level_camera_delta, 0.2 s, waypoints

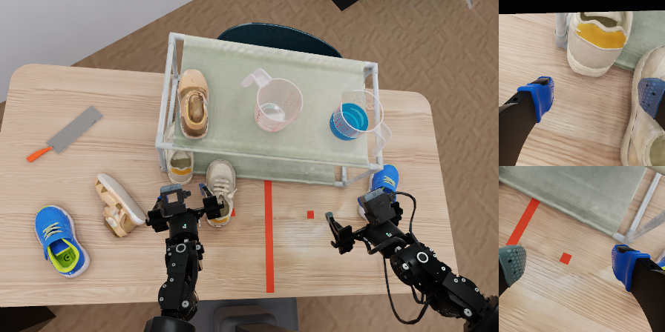R 329 700 112, -29 73 62, 91 0 42, 78. L -19 795 156, -10 62 78, 96 -14 24, 77. Camera 864, 16 95 27, 99 -17 0

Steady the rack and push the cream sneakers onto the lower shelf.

R504503498500500500500 L501508506496498498499
